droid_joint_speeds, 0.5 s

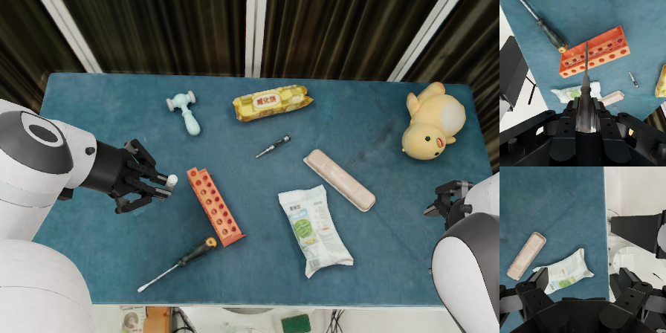R joints 0 -40 0 -153 1 113 45, 333 -244 308, -1 1 -100, -100 0 1, 85. L joints 66 -27 -48 -149 -59 102 -88, 396 215 242, 7 -62 -78, 100 9 2, 15. Camera 191 56 886, 38 0 -93, 10 -99 4

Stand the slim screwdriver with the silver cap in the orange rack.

[0.00, 0.00, 0.00, 0.00, 0.00, 0.00, 0.00, 0.00, -0.07, 0.28, -0.01, 0.04, -0.10, 0.05, 0.07, 1.00]
